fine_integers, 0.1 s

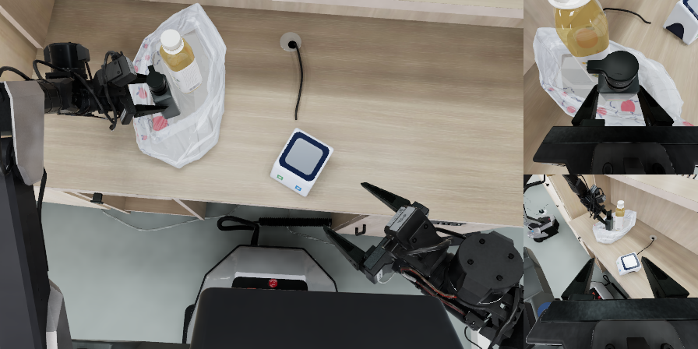R 234 -97 302, 61 69 -38, 75 -66 0, 78. L 509 259 82, 32 -77 -55, -92 -38 0, 60. Camera 156 26 837, 23 1 -97, 2 -100 0
23418,-9663,30165,-20859,-9426,-14012,7784,50890,25911,8196,19745,-13229,10722,6020

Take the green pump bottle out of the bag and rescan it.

23420,-9672,30151,-20860,-9430,-14006,7666,50966,25814,8190,19741,-13269,10758,1903
